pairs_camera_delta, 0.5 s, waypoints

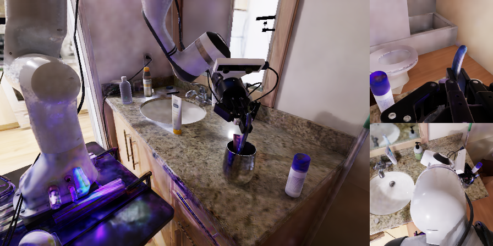R 151 11 451, 9 73 -67, -99 3 -10, 12. Camera 387, 1 -90 -44

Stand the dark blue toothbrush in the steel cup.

position x=-10 y=+16 z=+8 rotation rx=+2.0 ry=+1.5 rz=+0.7 grip=-12
